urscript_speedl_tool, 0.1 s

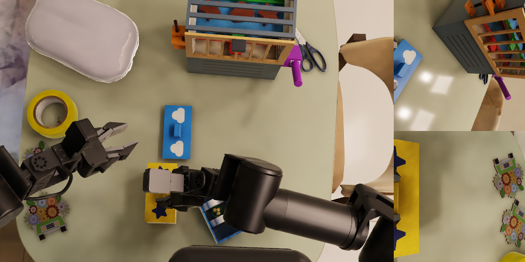R -76 1064 102, -57 82 1, 2 1 100, 34. L -152 967 206, 69 57 45, 55 0 -84, 36. Camera 1168, 0 97 22, 100 0 0

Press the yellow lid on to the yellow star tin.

speedl(in_tool([-0.002, -0.003, 0.006, 0.00, 0.00, 0.00]), a=5) # right
rq_move(255) # right
speedl(in_tool([0.000, 0.000, 0.000, 0.00, 0.00, 0.00]), a=5) # left
rq_move(168) # left
